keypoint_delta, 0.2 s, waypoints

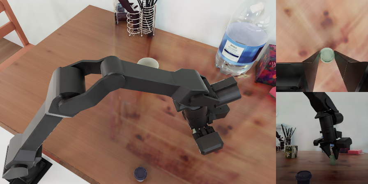R 190 577 301, 31 95 8, 26 0 -97, 33. Camera 616, 0 79 62, 100 0 0

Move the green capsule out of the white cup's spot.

R500496500502500493498500507
